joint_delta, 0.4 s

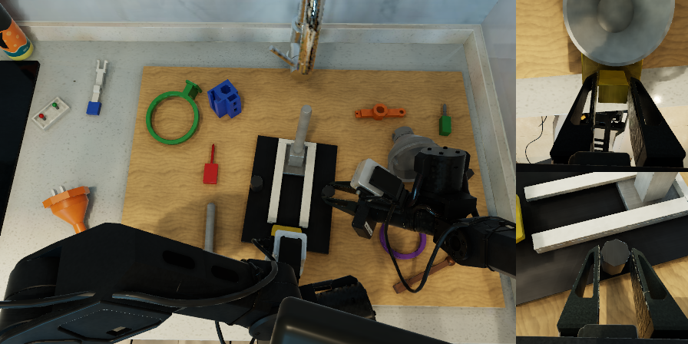R joints 26 123 -84 -11 38 -45, 432 -6 46, 15 85 -51, 98 -18 0, 21. L joints -64 114 -78 37 37 -66, 239 41 64, 27 4 -96, 13 -99 -1, 20. Camera 194 62 706, 34 10 -93, 27 -96 0

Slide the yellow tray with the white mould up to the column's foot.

R500500500500500500486 L521499510472481528487
